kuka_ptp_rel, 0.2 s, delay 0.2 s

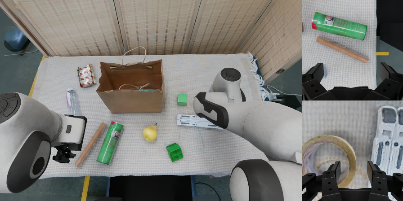R joints -4 25 -2 -121 -9 146 43, 578 -323 64, 0 -10 -99, -100 -6 0, 42. L joints 0 -42 0 -154 1 112 44, 325 253 308, 0 1 -100, -100 -1 0, 85. Camera 233 -19 903, 40 2 -91, 5 -100 0

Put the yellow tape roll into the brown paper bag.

R: PTP_REL {A1 0.00, A2 0.80, A3 -0.05, A4 0.04, A5 -0.10, A6 0.74, A7 0.11}
